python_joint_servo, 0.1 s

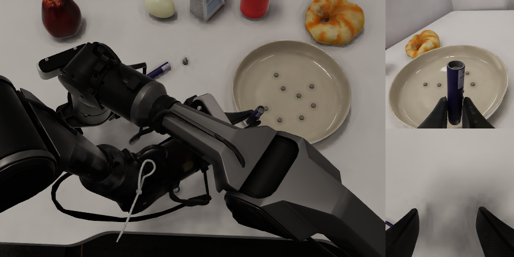R joints 61 155 -145 -2 67 27, 300 199 41, 14 24 -96, 55 -83 -13, 51. L joints -56 120 -40 -3 -60 15, 290 -61 87, 61 -73 -31, -79 -58 -19, 11. Camera -9 -8 715, 41 5 -91, 7 -100 -2
right.servo_j([1.057, 2.706, -2.532, -0.033, 1.168, 0.469])
right.gripper.move(0.051)
left.servo_j([-0.973, 2.099, -0.693, -0.053, -1.042, 0.263])
left.gripper.move(0.011)

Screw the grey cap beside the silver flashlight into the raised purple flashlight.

right.gripper.move(0.080)
left.gripper.move(0.000)
